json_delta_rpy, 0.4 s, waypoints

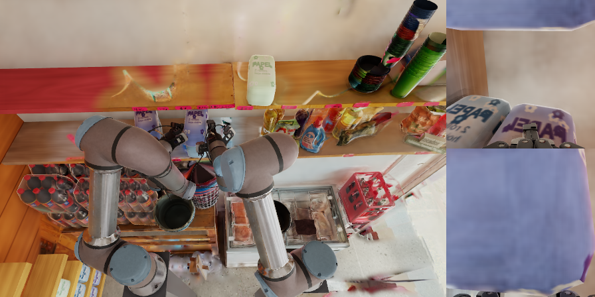R 620 58 163, 94 21 -29, 30 -2 95, 47. L 622 188 167, 90 -35 -27, 28 -2 96, 0. Camera -160 0 1096, 57 0 -82, -2 -100 -1

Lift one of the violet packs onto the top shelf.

{"right": {"position": {"x": -21.4, "y": 2.5, "z": 15.3}, "rotation": {"roll": 0.1, "pitch": 1.3, "yaw": 0.3}}, "left": {"position": {"x": -21.0, "y": -4.9, "z": 15.8}, "rotation": {"roll": 0.0, "pitch": 1.8, "yaw": -0.7}}}
